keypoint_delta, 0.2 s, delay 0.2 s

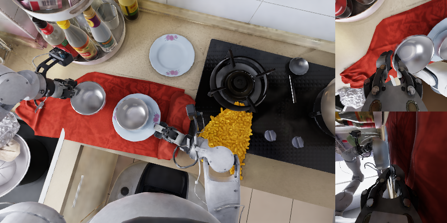R -40 762 68, -85 27 46, 23 96 -13, 3. L -319 729 192, 32 93 17, 86 -21 -47, 5. Camera 807, 0 99 16, 100 0 0

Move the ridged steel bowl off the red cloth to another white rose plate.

R522497491498483500493475503 L519490500496500502505497498
